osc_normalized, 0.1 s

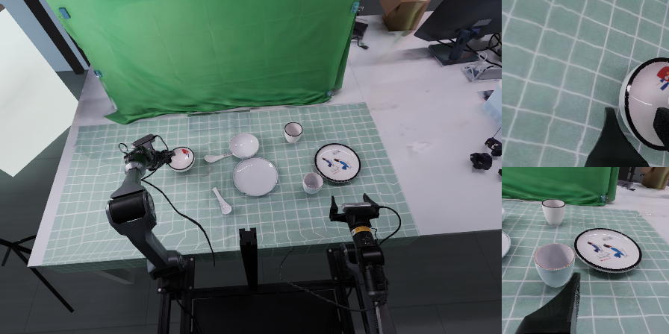R 173 -306 142, 95 -5 -32, -2 -100 8, 99. L 404 355 87, 48 -6 -88, 26 -94 21, 40. Camera -194 25 1022, 51 -1 -86, -6 -100 -2

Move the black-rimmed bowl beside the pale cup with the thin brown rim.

[0.000, 0.000, 0.000, 0.000, 0.000, 0.000, -1.00, 0.001, -0.001, -0.007, 0.000, 0.000, 0.000, 0.19]
